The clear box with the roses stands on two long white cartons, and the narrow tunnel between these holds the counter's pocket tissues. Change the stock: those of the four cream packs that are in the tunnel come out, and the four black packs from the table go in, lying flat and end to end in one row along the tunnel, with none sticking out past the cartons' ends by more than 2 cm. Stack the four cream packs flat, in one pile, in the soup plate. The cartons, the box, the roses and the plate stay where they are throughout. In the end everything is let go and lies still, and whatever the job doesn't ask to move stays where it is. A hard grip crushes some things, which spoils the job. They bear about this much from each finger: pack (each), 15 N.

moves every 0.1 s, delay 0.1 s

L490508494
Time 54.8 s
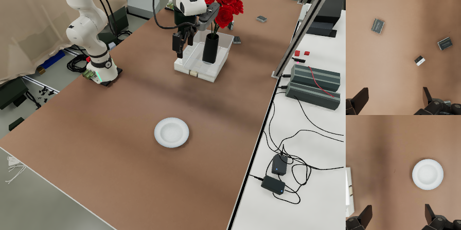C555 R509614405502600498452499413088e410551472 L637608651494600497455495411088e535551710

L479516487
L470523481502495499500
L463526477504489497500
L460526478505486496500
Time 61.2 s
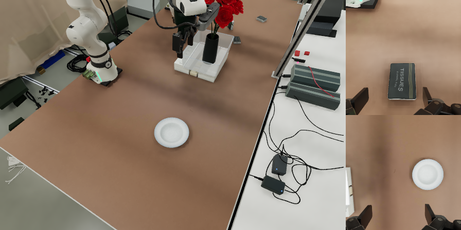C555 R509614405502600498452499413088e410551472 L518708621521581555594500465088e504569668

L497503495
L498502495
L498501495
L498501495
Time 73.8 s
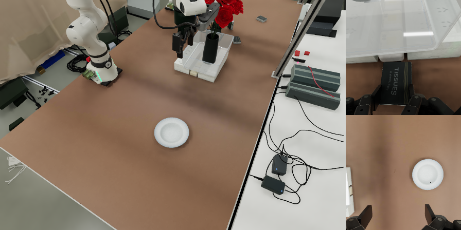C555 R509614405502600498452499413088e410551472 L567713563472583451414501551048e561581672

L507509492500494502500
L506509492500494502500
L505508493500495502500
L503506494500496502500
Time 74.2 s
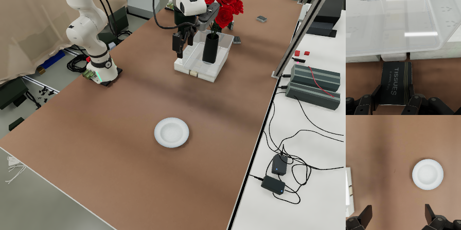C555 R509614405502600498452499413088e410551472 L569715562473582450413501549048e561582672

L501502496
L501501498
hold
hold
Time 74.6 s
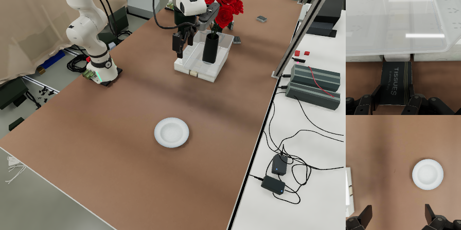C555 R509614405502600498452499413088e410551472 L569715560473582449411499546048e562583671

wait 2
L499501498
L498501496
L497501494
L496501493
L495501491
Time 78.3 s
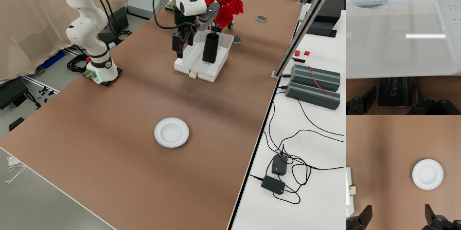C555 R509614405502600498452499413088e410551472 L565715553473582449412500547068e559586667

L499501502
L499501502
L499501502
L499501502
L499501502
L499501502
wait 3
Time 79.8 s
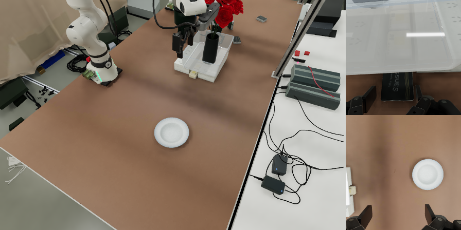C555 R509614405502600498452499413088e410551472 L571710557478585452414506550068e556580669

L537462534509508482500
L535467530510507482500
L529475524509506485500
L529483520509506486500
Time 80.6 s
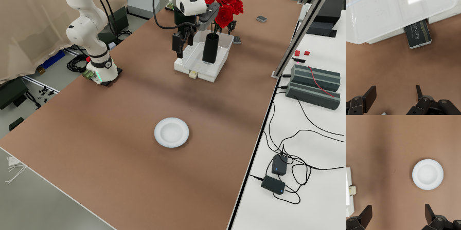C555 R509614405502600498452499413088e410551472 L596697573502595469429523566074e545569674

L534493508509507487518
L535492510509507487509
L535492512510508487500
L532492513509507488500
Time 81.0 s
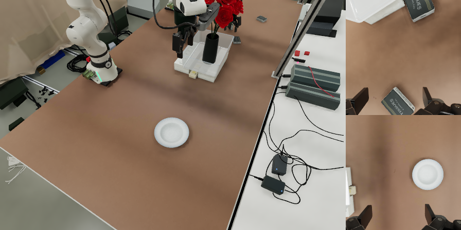C555 R509614405502600498452499413088e410551472 L606695578512597477437526573088e544568674

L526491519510508487500
L521490525510508487500
L514491526510508488500
L503491533511508488500
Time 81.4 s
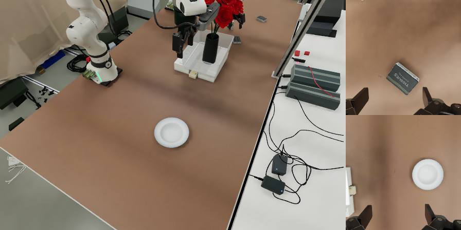C555 R509614405502600498452499413088e410551472 L616693587524596485447525581088e541567675

L495490538511508488500
L489491537510508488500
L483490538511508488500
L479490539511509488500
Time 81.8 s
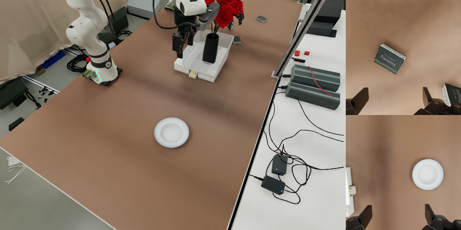C555 R509614405502600498452499413088e410551472 L617691599535594495456521588088e537563679

L478491535510508489500e483482524
L477494536510508490500
L478495538511508489500
L481495535510508490500
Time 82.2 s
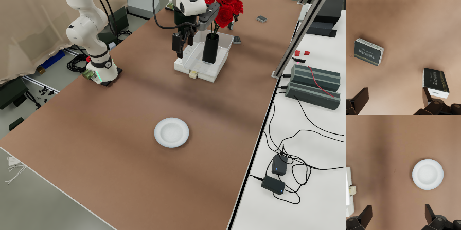C555 R509614405502600498452499413088e410551472 L612690614547588505467513593088e532558685

L482500533510507490500
L485504528510507491500
L488505522509506492500
L493508514507506493500
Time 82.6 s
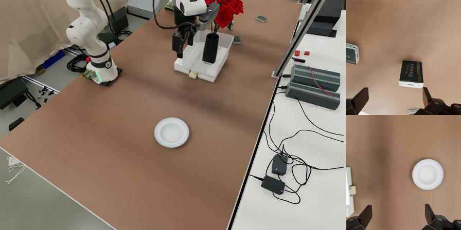C555 R509614405502600498452499413088e410551472 L609691624554584511472505596088e530556689

L496509507506505494500
L499509503505504494500
L500509500504504495500
L501507495503503496500
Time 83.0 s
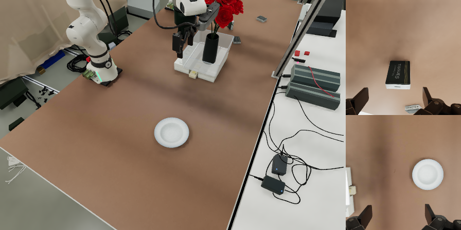C555 R509614405502600498452499413088e410551472 L608694630558580514476500597088e529556689

L501508492502502497500
L502508491501502497500
L503509490500502497500
L504510489500502497500
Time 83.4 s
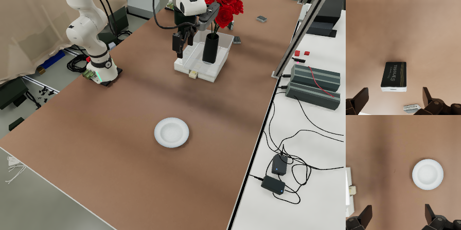C555 R509614405502600498452499413088e410551472 L608696631558580515476499597088e529557688

L503510488500503498500
L503508486499503498500
L502506484499503499500
L502504483498503499500
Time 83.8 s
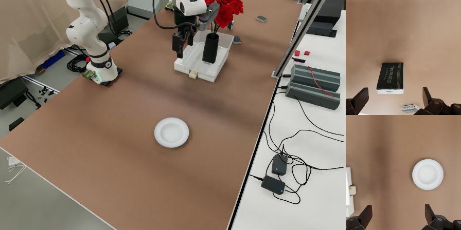C555 R509614405502600498452499413088e410551472 L609698633559579517475498597088e529557686

L502504482498503499500
L501503482498503499500
L501503482498503499500
L502503484498503499500
L502503488
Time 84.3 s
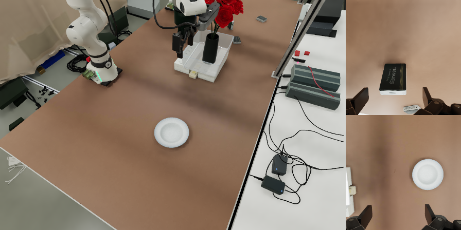C555 R509614405502600498452499413088e410551472 L609698629559579514477500597088e529558685

L502502494
L502501498
hold
hold
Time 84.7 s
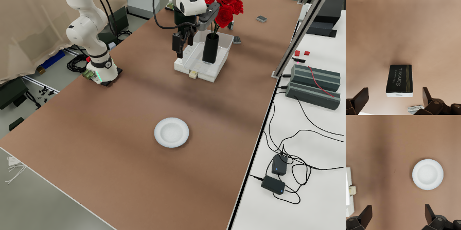C555 R509614405502600498452499413088e410551472 L609699628560579514478500598088e529559683

L499498501
L499499501
L498499501
L499499501
L499499501
L499499501
L499499501
L499499501
L499499501
L499499501
L499499501
L499499501
L499499501
L499500502
L499500502
L505506504
L511510506
L514512506
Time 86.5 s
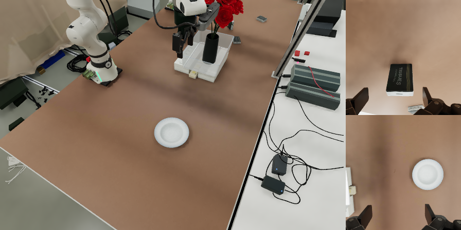C555 R509614405502600498452499413088e410551472 L610699628560579513478500598088e530559683

L516515505
L514516503
L513516501
L512515498
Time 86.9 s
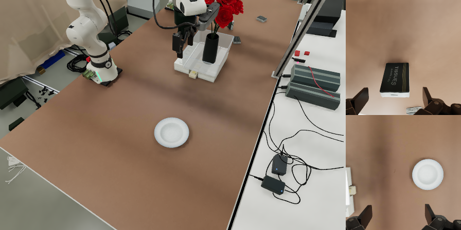C555 R509614405502600498452499413088e410551472 L613701631559580513478500598088e531560682

L513514496
L513513495
L514513495
L513512495
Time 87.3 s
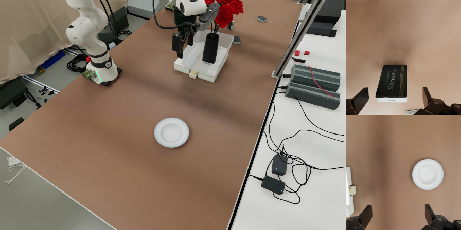C555 R509614405502600498452499413088e410551472 L614704632559580513478500598088e532561680

L512510494
L511508494
L510506493
L509505494
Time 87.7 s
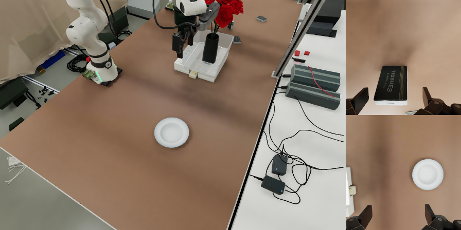C555 R509614405502600498452499413088e410551472 L615705632559580513478500598088e532562678

L509505494
L507505495
L505504496
L503503498
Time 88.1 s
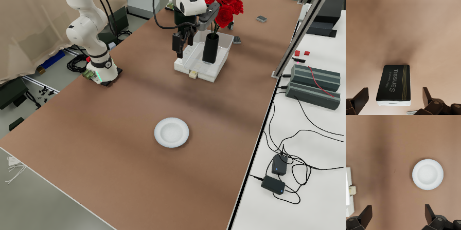C555 R509614405502600498452499413088e410551472 L616706630560579513478500598088e532563677

hold
hold
L499498501
L499498501
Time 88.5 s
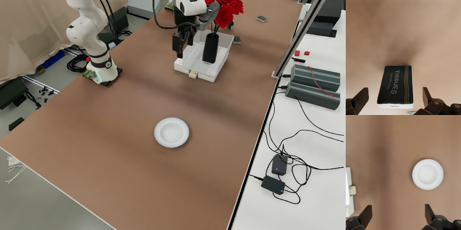C555 R509614405502600498452499413088e410551472 L617706630560579513478500598088e532564675

L499498501
L499498501
L498498501
L498498501
L498498501
L498498501
L498498501
L498499501
L498499501
L498500502
L498500502
L498501502
L499500502
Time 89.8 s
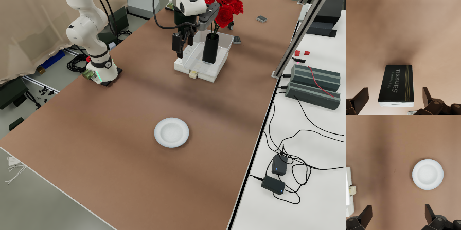C555 R509614405502600498452499413088e410551472 L617706630560579513478500598088e532564676

hold
L500500501501500500462
L500500500501500500462
L500500500501500500464
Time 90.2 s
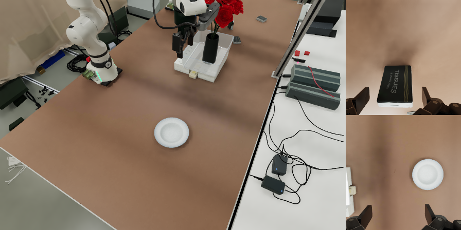C555 R509614405502600498452499413088e410551472 L617706630560579513478500598076e532564676

L500500500501500500473
L500500500501500500483
L500500500501500500492
hold
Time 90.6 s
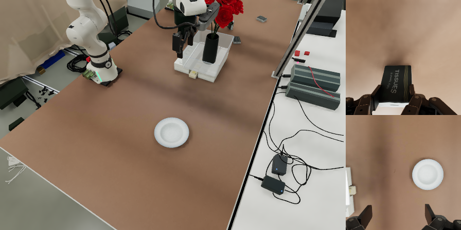C555 R509614405502600498452499413088e410551472 L617706630560579513478500598049e532564676

hold
hold
hold
hold
hold
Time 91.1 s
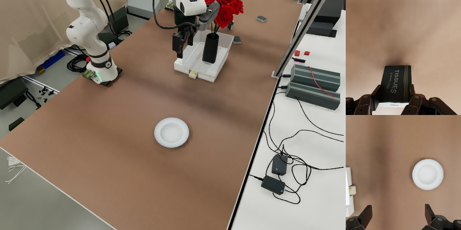C555 R509614405502600498452499413088e410551472 L616706630560579514478500598049e532564676

hold
L501492500
L501485500
L501474499
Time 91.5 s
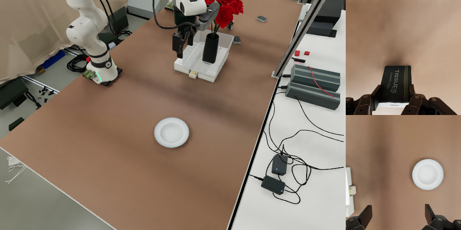C555 R509614405502600498452499413088e410551472 L617705631560579515478499598049e532563677

L500465499
L498471500
L496480501
L495491503
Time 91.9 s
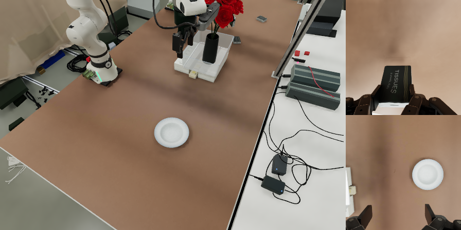C555 R509614405502600498452499413088e410551472 L618697630560578514478499598049e532560682

L495498503
L496500502
L497500501
L498499500
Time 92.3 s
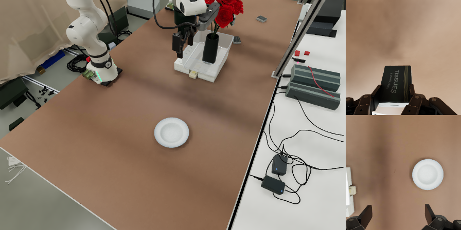C555 R509614405502600498452499413088e410551472 L617697630560579514478499598049e531559684

hold
hold
hold
hold
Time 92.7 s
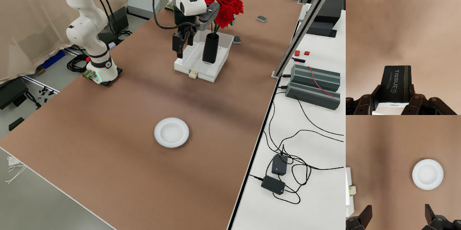C555 R509614405502600498452499413088e410551472 L617696630560579514478499598049e531559684

L495495494496499502500
L490490487493498504500
L485493480488496509500
L481497475483495512500
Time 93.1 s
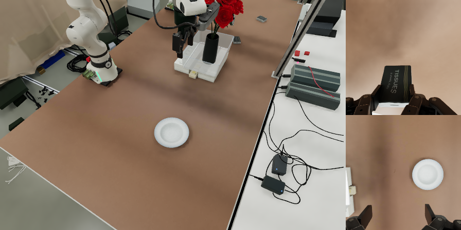C555 R509614405502600498452499413088e410551472 L614694626556582511474505597049e532558686

L481504473480494514500
L482508474480494515500
L483511475480493516500
L483512474480493516500
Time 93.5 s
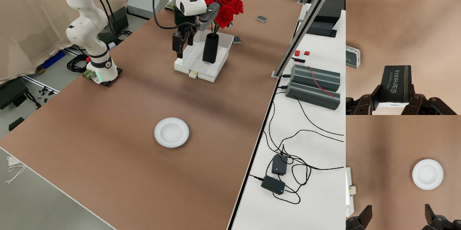C555 R509614405502600498452499413088e410551472 L608696620543590500466517593049e533557688

L483512473480493516500
L484513473481492516500
L485513473481492516500
L487514473482491516500
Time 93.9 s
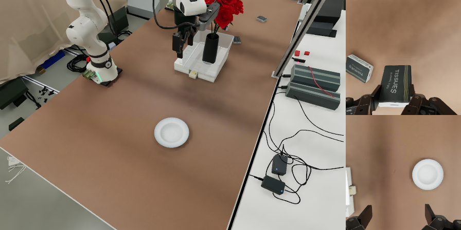C555 R509614405502600498452499413088e410551472 L601698612526595485455526585049e537558689

L489515473482491516500
L490516473483490516500
L491518471483490517500
L492518469483489518500
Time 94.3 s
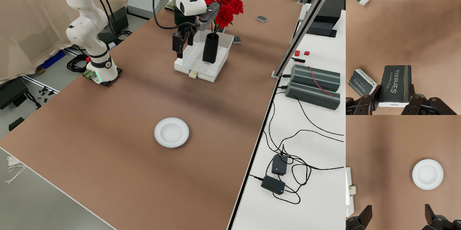C555 R509614405502600498452499413088e410551472 L593701606509595470442529576049e547560693

L493517465483489519500
L495516461482488520500
L495515459482488521500
L495515457482488522500
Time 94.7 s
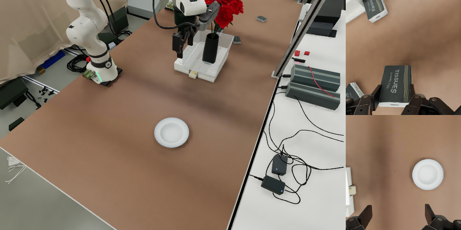C555 R509614405502600498452499413088e410551472 L586705600493591459431526568049e561566698

L496515457483487523500
L497514456483487523500
L497514456483486524500
L497514456484486525500
